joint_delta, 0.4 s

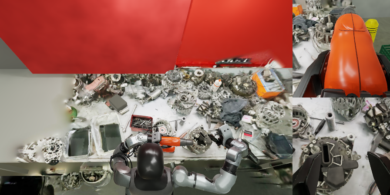R joints -131 -126 93 12 50 43 80, 233 -353 225, 68 35 -64, 45 -89 -1, 57. L joints -56 24 -23 -35 -52 58 -28, 193 -107 171, -6 -99 -13, -100 6 -3, 50. Camera -81 43 1098, 52 -1 -85, 2 -100 2

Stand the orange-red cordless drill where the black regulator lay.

R500500500500500500500501 L516488501508501498505458
